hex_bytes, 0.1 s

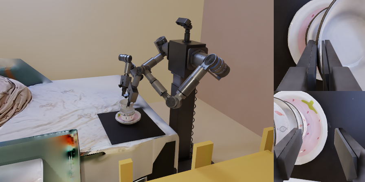R -111 708 1850, -16 95 -25, -34 19 92, 30. L -65 726 1690, -28 94 17, -17 -22 96, 4. Camera 905, 0 34 94, 100 0 0

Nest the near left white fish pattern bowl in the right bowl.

8008008008008008009DE7ED81F834800800800FFF
